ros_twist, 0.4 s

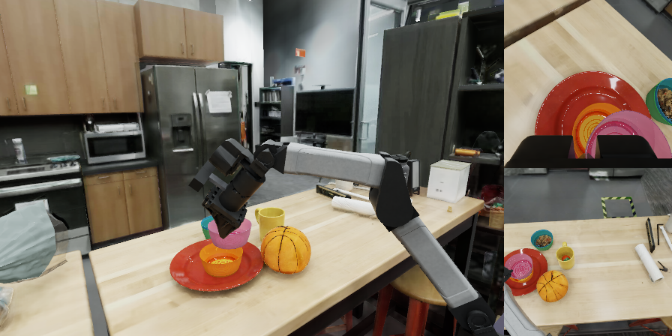R 436 325 136, 59 31 -75, 66 -72 22, 1. Camera -127 638 458, 79 -57 -23, -59 -81 -2

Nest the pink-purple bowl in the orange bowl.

twist: {linear: {x: 0.000, y: -0.001, z: -0.001}, angular: {x: 0.00, y: 0.00, z: 0.00}}
gripper: {position: 0.000}
